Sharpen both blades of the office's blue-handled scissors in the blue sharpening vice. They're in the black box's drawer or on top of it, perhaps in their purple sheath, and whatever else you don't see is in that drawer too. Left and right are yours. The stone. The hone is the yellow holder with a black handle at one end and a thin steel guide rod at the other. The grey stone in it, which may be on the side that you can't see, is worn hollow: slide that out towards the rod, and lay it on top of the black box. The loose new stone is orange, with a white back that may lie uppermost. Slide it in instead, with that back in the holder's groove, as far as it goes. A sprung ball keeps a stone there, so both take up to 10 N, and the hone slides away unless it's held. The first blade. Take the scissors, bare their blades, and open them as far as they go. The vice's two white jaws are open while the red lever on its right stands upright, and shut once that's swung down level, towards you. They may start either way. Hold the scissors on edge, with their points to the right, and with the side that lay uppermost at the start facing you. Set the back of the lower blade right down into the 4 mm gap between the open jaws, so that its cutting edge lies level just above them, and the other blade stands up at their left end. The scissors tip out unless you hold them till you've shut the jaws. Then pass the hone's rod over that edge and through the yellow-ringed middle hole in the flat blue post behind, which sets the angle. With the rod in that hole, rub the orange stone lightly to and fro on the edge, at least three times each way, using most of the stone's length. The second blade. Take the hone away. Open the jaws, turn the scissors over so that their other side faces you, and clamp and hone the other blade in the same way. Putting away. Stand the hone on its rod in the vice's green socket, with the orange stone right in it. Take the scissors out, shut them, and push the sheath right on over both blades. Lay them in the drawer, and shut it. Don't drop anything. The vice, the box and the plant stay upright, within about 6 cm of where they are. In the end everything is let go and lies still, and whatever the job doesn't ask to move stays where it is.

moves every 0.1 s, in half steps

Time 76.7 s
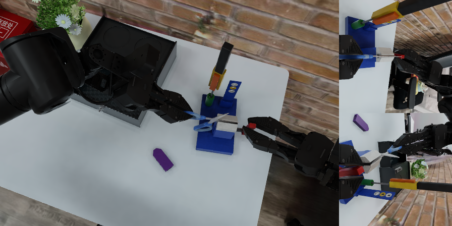C568 R543660309424535555559500581019e596629184 L508654313575565488484499401007e388621282

R518482508490506508505 L498494501
R528476494501504502505 L498484501
R542476480504506499512 L498474501
R544480469502508499510 L501468502
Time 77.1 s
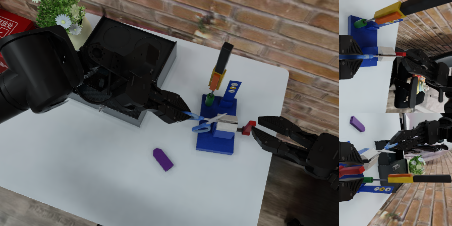C568 R548656307425534557562503579027e598625180 L507653312574566487485498401007e387621282

R537480463502522499507 L505472502502502495494
R529480457504534499500 L505480502502502495494
R516486450504532499500 L503486503
R512490453504532499500 L504486505
